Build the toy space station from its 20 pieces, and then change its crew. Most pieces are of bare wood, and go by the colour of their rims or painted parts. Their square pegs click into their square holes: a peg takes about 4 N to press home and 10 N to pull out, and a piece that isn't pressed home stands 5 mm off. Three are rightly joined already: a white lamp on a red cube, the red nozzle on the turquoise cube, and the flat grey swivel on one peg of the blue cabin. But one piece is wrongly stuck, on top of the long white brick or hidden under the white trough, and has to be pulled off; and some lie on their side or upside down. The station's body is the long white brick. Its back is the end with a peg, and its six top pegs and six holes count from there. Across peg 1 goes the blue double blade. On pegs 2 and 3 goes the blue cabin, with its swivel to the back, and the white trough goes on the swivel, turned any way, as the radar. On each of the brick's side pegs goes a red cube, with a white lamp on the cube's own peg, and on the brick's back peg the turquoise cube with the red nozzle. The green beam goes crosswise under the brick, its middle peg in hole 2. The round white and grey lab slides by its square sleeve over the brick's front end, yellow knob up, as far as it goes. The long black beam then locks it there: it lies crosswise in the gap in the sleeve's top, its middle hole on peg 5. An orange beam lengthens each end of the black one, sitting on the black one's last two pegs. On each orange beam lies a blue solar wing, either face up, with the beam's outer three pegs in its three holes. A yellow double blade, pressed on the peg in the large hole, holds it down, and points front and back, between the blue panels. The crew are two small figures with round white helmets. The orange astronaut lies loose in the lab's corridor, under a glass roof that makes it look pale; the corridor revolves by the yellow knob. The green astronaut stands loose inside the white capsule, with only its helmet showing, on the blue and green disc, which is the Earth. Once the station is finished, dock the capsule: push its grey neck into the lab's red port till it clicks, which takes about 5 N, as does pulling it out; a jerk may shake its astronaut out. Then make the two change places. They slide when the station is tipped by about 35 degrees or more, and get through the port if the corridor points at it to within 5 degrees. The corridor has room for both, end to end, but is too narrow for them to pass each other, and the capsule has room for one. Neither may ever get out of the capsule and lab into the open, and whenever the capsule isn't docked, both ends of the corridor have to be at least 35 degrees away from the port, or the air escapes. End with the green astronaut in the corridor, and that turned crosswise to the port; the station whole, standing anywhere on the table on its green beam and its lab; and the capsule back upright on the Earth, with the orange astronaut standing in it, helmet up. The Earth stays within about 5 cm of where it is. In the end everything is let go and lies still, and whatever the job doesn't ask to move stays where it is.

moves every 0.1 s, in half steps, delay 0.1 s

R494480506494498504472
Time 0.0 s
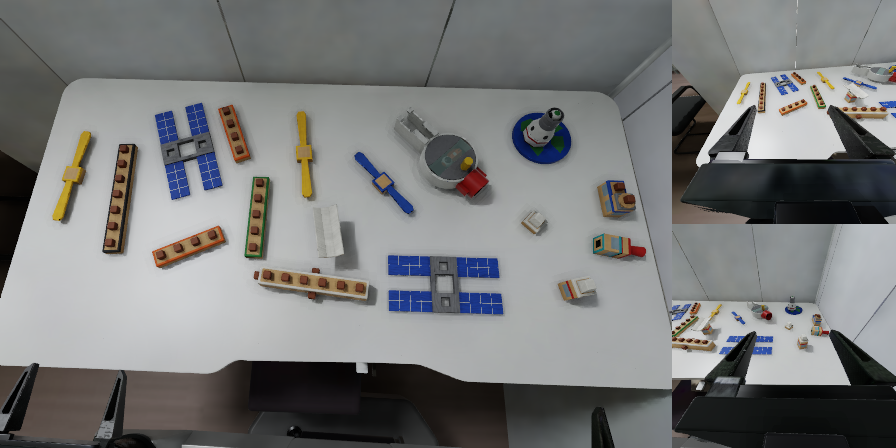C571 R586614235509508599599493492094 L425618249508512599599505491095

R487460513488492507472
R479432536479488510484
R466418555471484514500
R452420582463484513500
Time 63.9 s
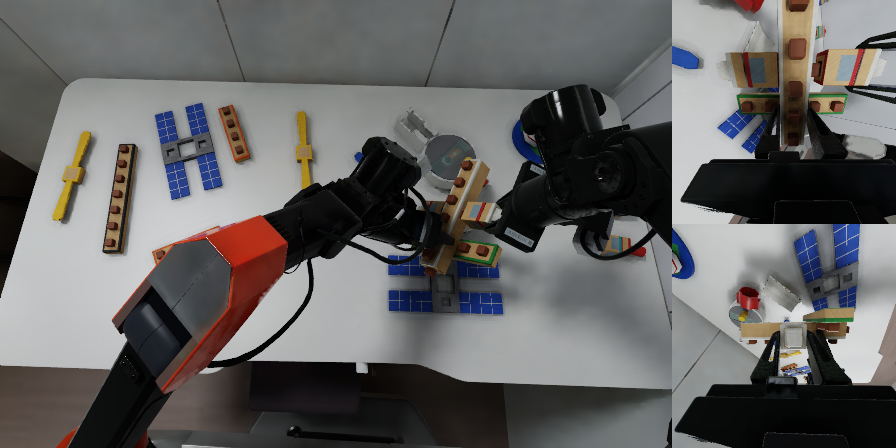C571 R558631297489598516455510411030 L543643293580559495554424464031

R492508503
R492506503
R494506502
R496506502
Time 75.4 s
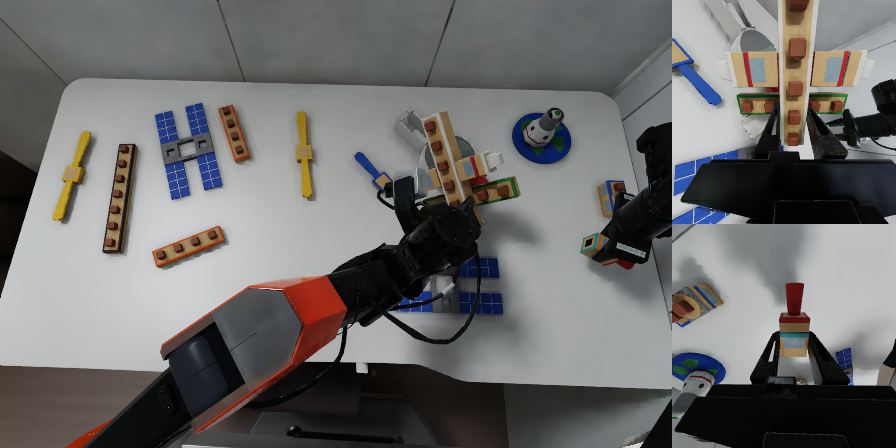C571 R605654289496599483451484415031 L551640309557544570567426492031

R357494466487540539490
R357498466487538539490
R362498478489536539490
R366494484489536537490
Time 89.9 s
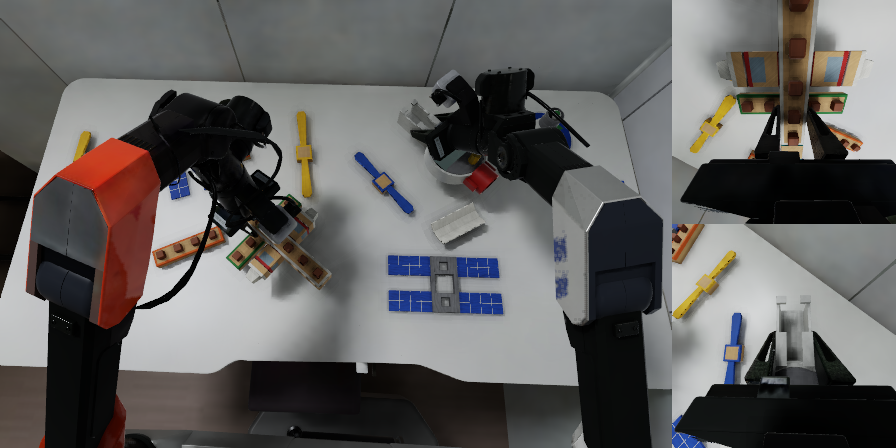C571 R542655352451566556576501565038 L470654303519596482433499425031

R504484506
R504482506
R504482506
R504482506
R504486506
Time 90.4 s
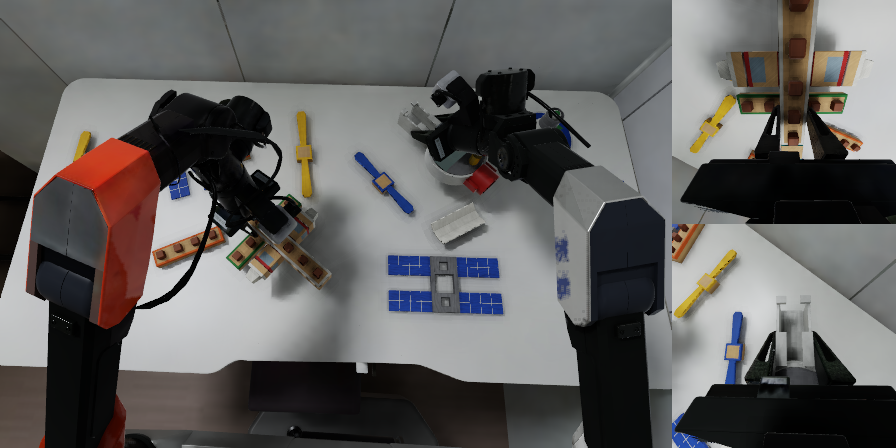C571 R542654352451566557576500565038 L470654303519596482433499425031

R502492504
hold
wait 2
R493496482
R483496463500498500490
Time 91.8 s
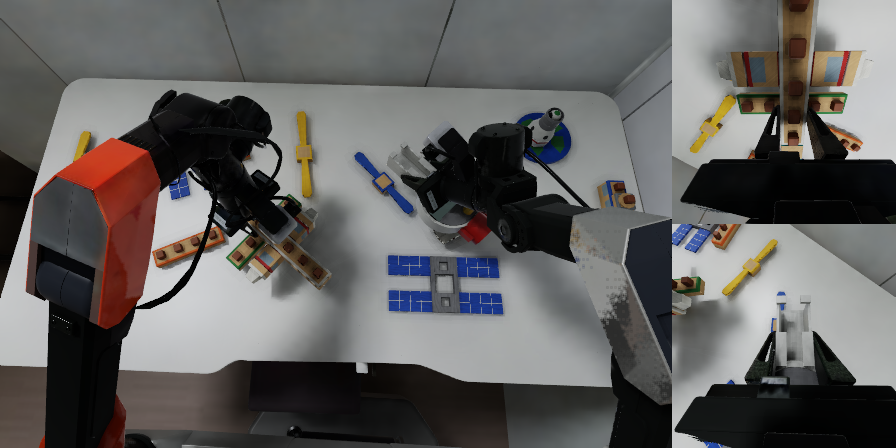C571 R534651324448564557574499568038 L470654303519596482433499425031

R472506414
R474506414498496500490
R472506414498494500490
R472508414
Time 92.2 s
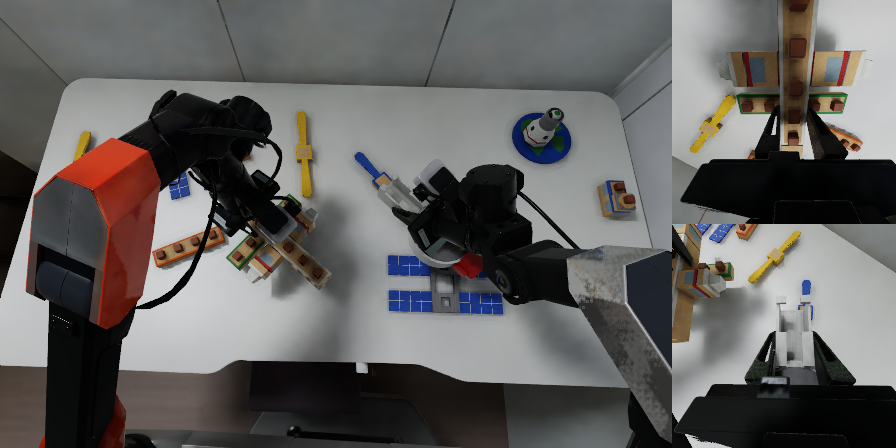C571 R529651309447563556572499570038 L470654303519596482433499425031

R470510414498496500490
R470510412
R470510414498494498490
R468510414498494498490
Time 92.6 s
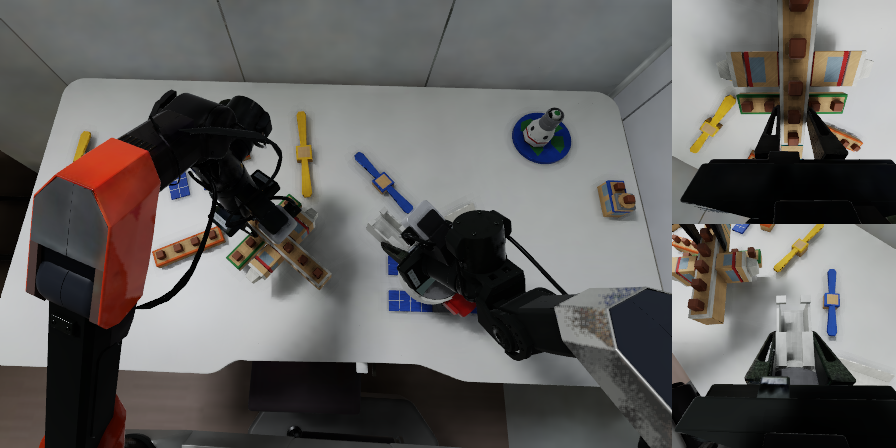C571 R523652294445563555570499571038 L470654303519596482433499425031

R466510416
R464512414498494500490
R460514415498492500490
R458516419498494500490
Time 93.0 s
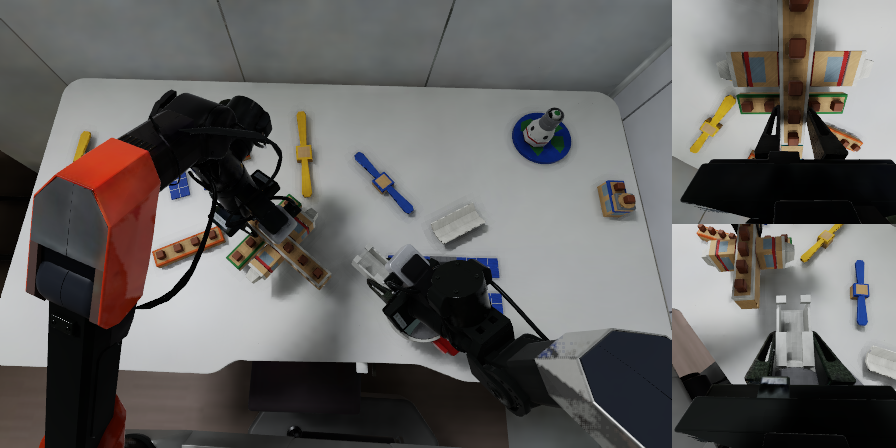C571 R516652279444563554569499572038 L470654303519596482433499425031

R451520433
R446524448498494498490
R456520477498496498490
R466510502
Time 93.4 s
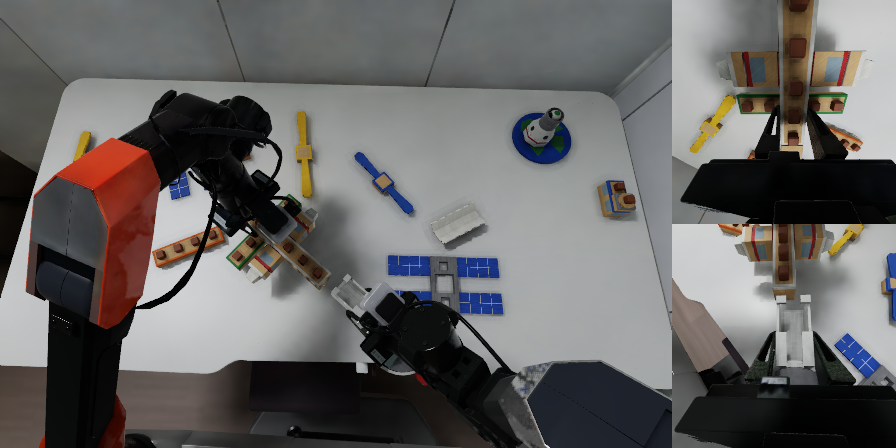C571 R507655270442563552567499575038 L470654303519596482433499425031

R483504511
R494504504
R502508498
R502508498
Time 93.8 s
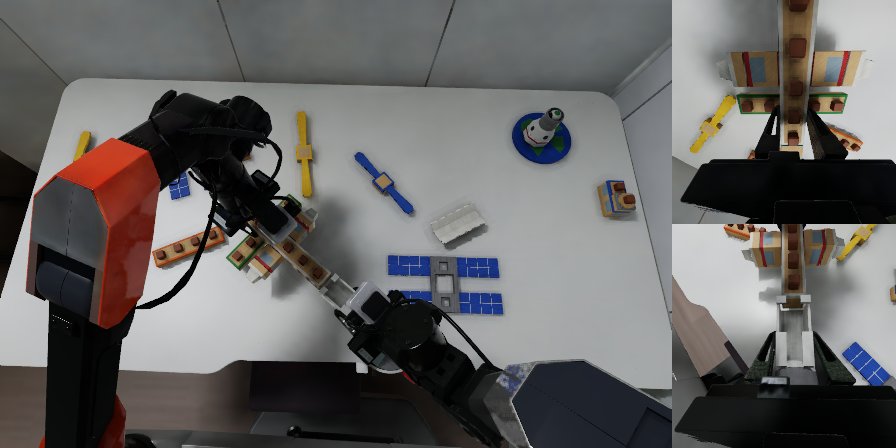C571 R505655271442562553567499575038 L470654303519596482433499425031

R502506498
R502506498
R502506498
R502504498
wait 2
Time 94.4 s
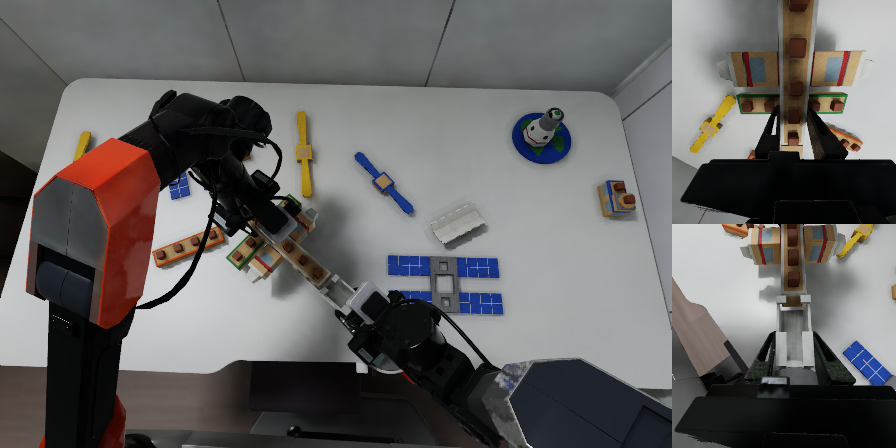C571 R505655271442563552567499574038 L470654303519596482433499425031

hold
R498502502
R496502506
R496502506
R494500506
R494500506
R494500506
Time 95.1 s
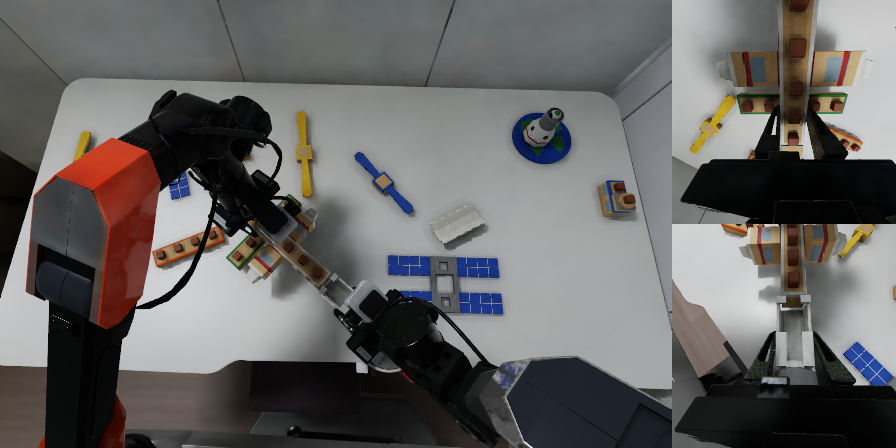C571 R504656272443563552567499574038 L470654303519596482433499425031

R494500504
R494498506
R493498509
R489498511
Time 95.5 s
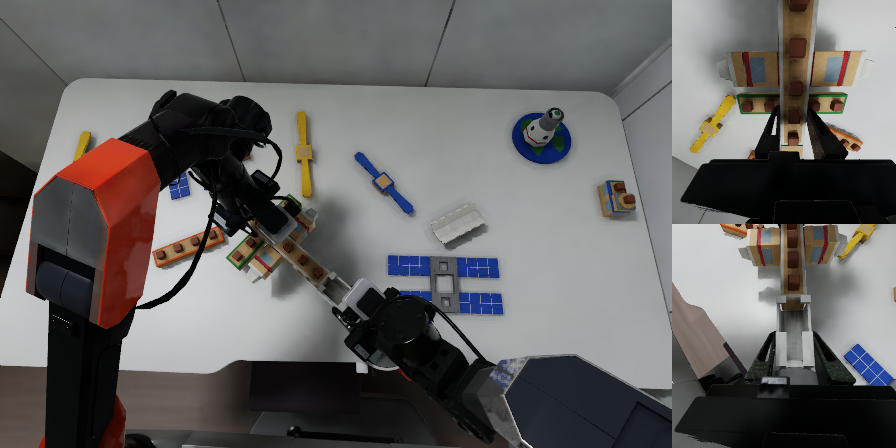C571 R504656273443563552567499574038 L470654303519596482433499425031

R489498509
R492498507
R494498502
R496498502
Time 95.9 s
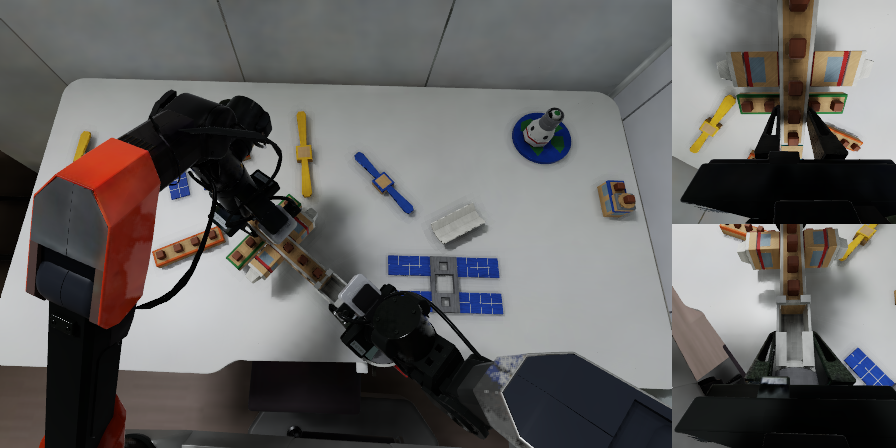C571 R502656274443563552567499574038 L470654303519597482433499425031

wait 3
R496500504
R496500506
R491500509
R487500511
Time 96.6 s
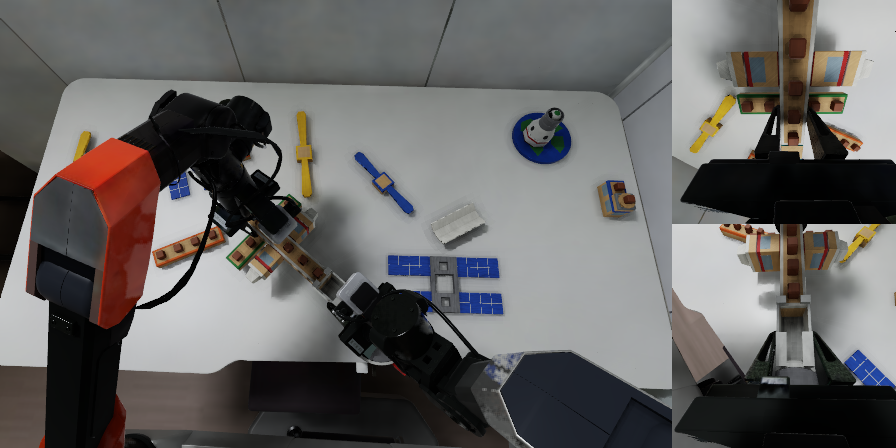C571 R501656275443563552567499574038 L470654303519596482433499425031

R477500520
R472500524
R468498528
R470498526
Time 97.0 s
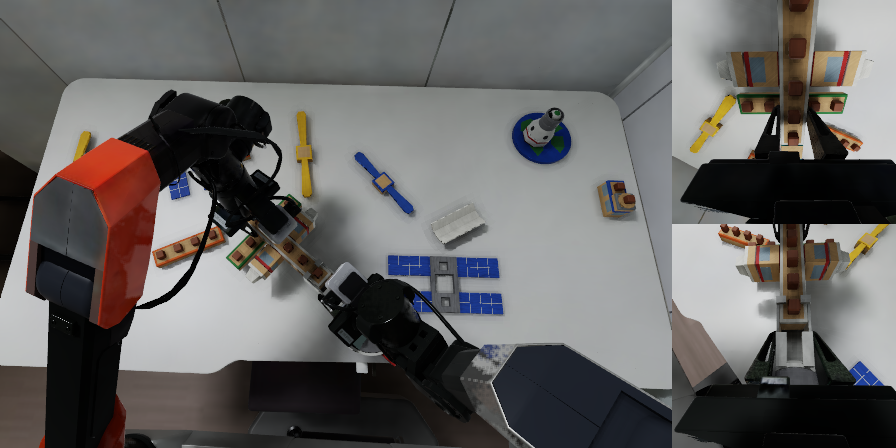C571 R496656280443563552567499574038 L470654303519597482433499425031

R474498524
R477498520
R481498517
R485498515
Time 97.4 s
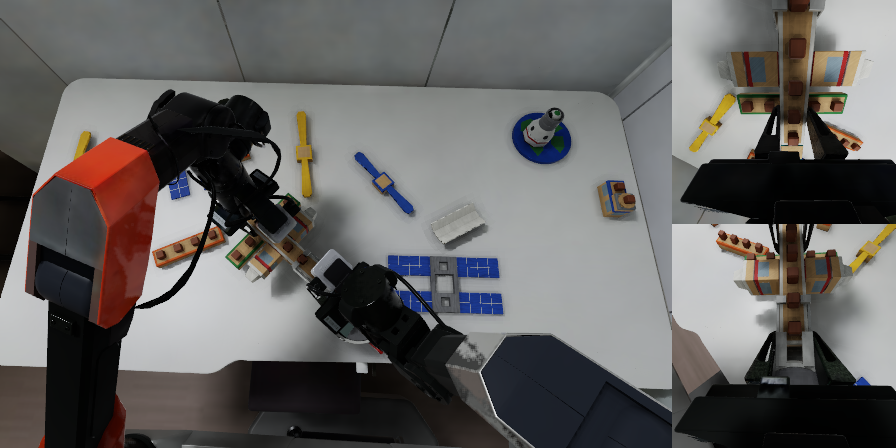C571 R493656283443563552567499574038 L469654303519597482434499425031

R487498513
R487496511
R489498511
R491498509
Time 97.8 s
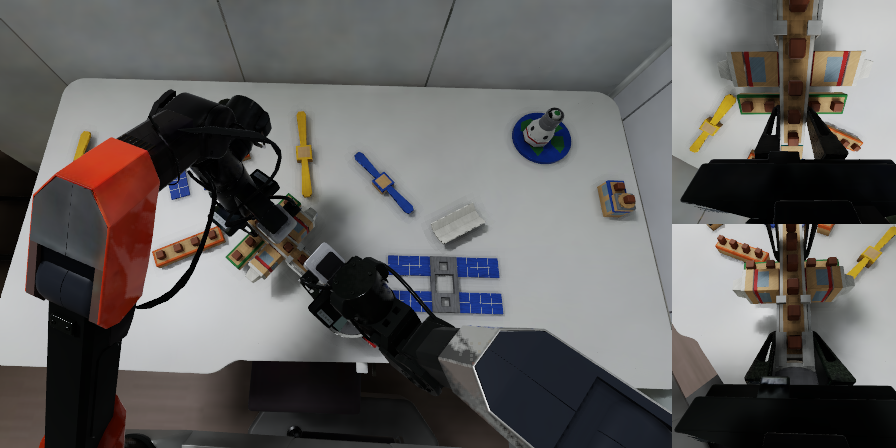C571 R491656285443563552567499574038 L470654303519596482434499425031

R492498507
R496496504
R496496504
R498496504
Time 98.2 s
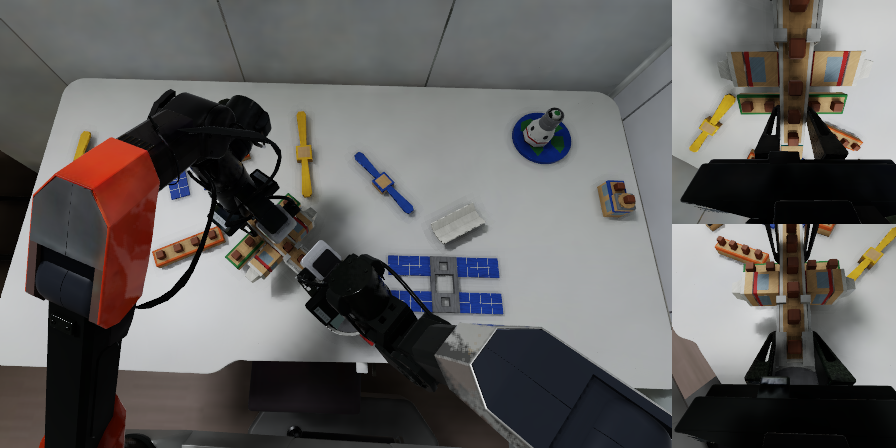C571 R490656285443564552567499574038 L469654303519597482434499425031

R498496504
R496496504
R496496502
R498496502
R498496502
R498496502
R498496502
hold
R498496502
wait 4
R500506502500500498490 L500510498
R502516500 L498518500
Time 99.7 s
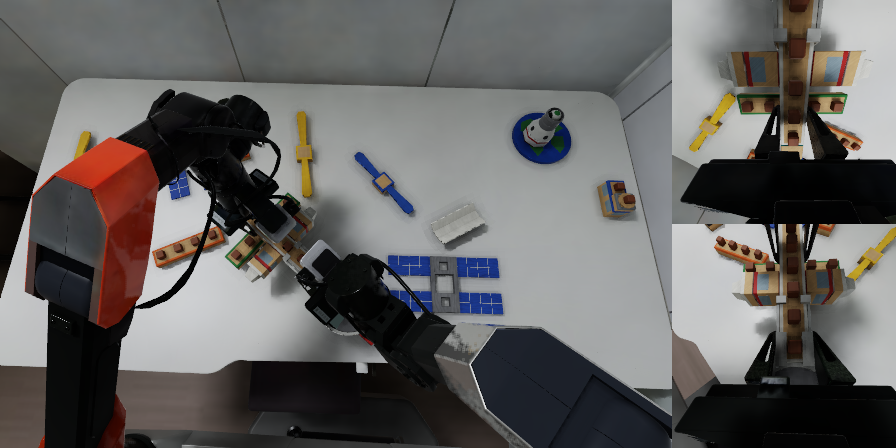C571 R490657286444564552567499574038 L469654303519597483434500425031

R502526500498500498490 L498528498
R502532500 L498534498
R502530498 L498532498498500498490
R502528496498500498490 L498530498
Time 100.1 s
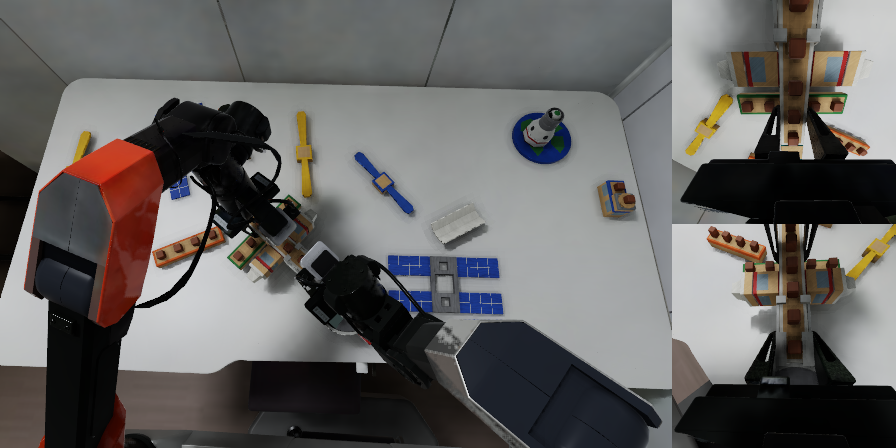C571 R490661286444565552568499574038 L469659304520597483433500425031

R502520496 L498524496
R502516498 L498518498
R504512498 L498514498
R504510500 L498512498
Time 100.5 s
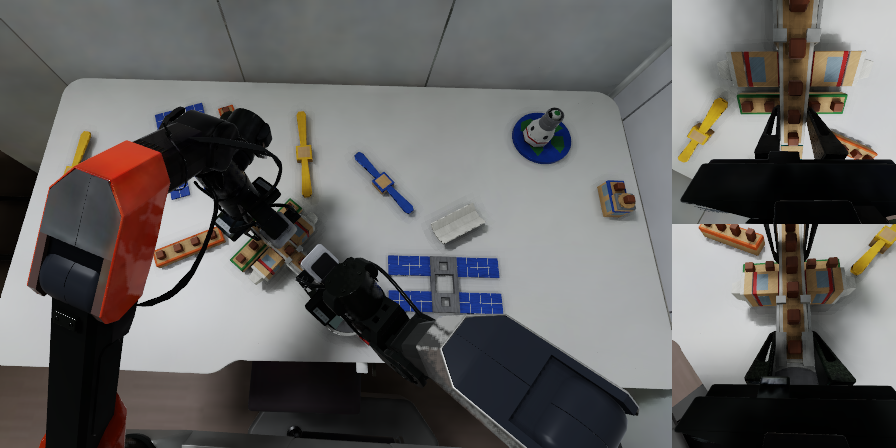C571 R490664286445565552568499574038 L469662303520596483433501425031

R502506498498498498514 L498508498498498500514
R502506498498498498514 L498508498498498500514
R502506496498498498512 L498506498498500502512
R511522485494498494500 L488506507
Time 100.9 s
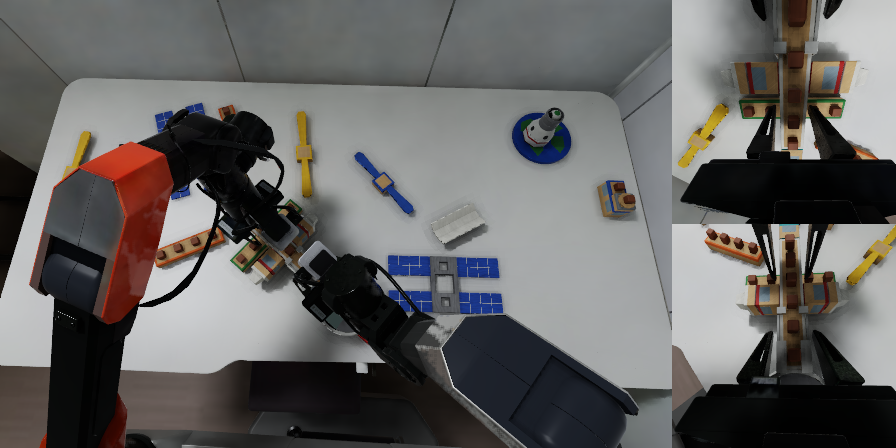C571 R488661288443562554568499573051 L471662302522596480433500426043

R513528483491498493500 L485506511
R511522487494500494500 L489504509
R507516491 L492504507
R507490489 L494480506
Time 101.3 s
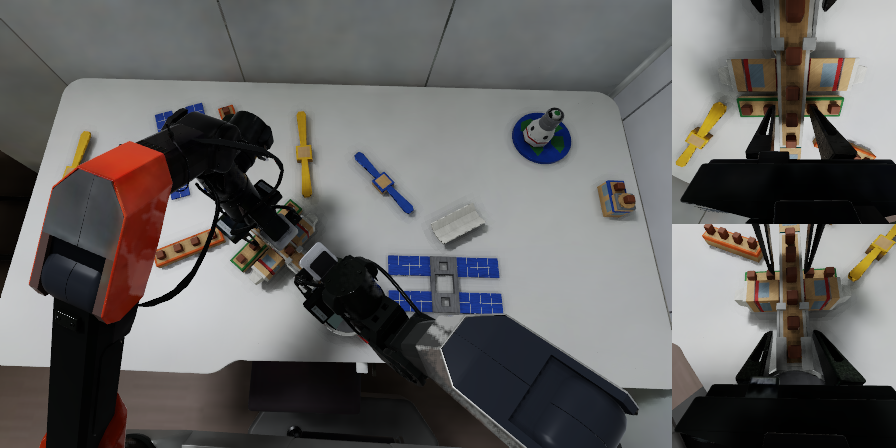C571 R489663286444564553568499573051 L470662302521596481433500425043

R511466487500498500500 L495458508502498498500
R515440483 L493436511
R519430481 L491424511
R548438499496504496490 L469434516500474502510
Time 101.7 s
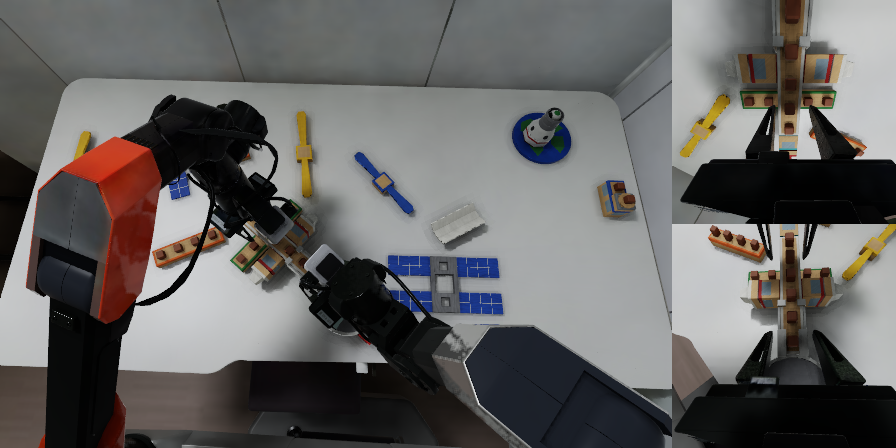C571 R493656284444565552568499574051 L468653303521596481434499425044

R574446521491508493490 L447452518498448506510
R594468553487512489495 L423472518497434510505
R600486573487512487500 L417484516497430510500
R600506583485514487500 L413492518499428510500
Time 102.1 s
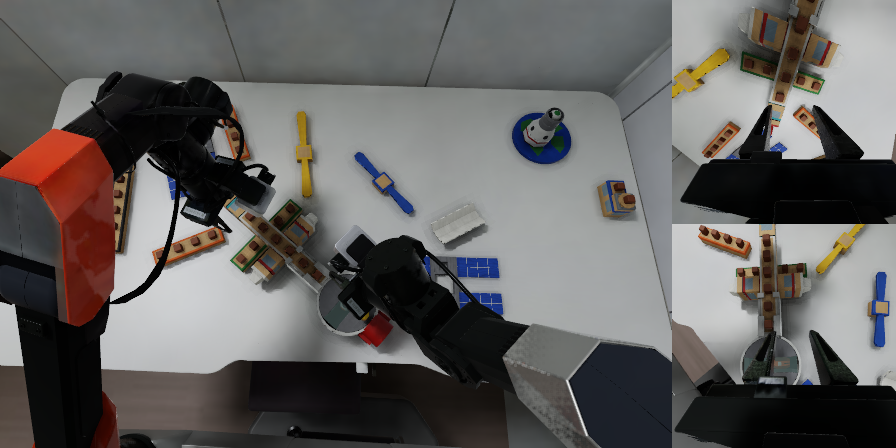C571 R508650290452573548570499571042 L456648307522597487472494404053

R600516585483514487500 L411498516497426512500
R594524585485512487500 L411504514497428512500
R590524584485512487500 L415508514497430510500
R575520571487512489500 L413512512497428510500
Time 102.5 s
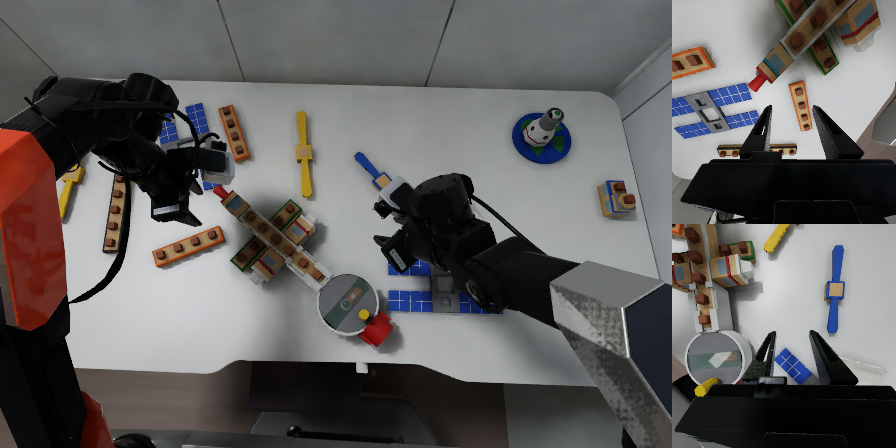C571 R527654305463583542575500566042 L440649310519598495524491403053

R563516564491510493500 L413512512495428510500
R543510545494506494500 L413514510495428510500
R530506532496506496500 L413518512497428512500
R515502517 L413520512495428512500
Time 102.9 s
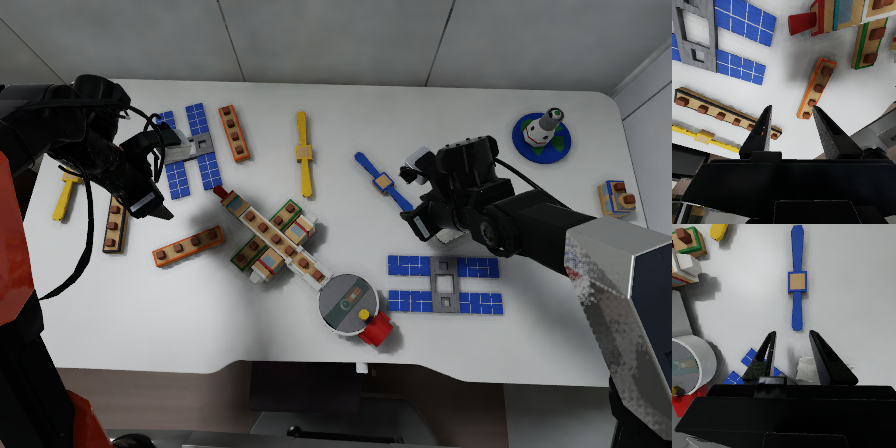C571 R537657313470587539579500562042 L423651313512599501570492429053

R505498508 L415520512495428510500
L417524512495428510500
L415524512495428510500
L429522511495440508500
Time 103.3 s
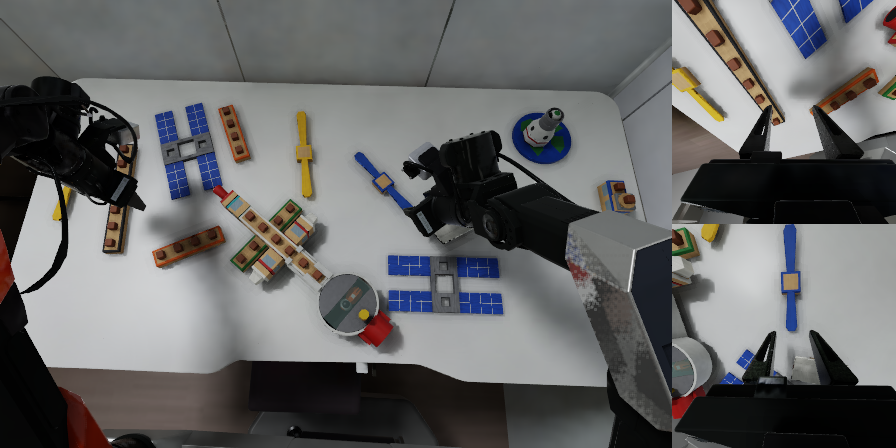C571 R537657314470587539579499561042 L408654315504600502596497474053

L438518508494450506500
L458516503496466504500
L470512502496476504500
L484506499498488502500
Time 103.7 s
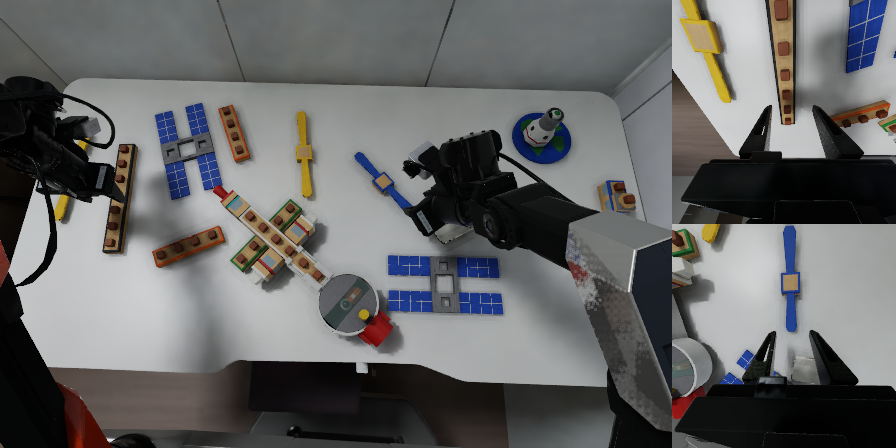C571 R537657314470587540579499561042 L398656317500600501600500501053

L494504500
hold
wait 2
L500518498
L500532496
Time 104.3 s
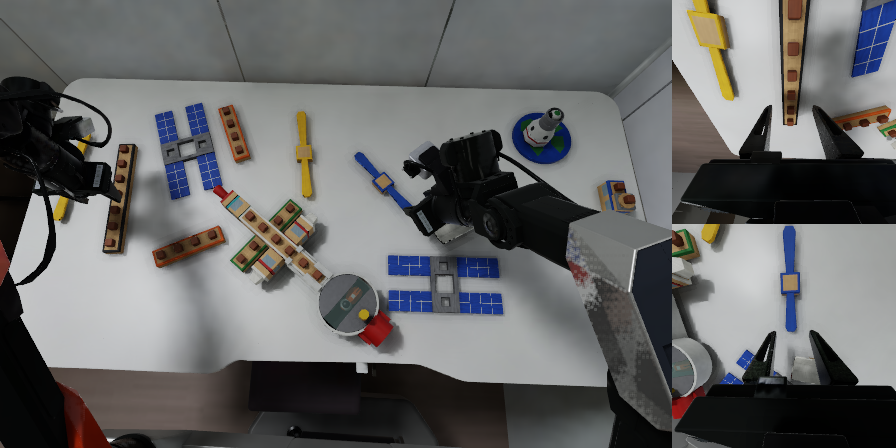C571 R537657314470587540579499561042 L397657317499600501600501502053

L501544492
L501550492
L502544494
L504538496
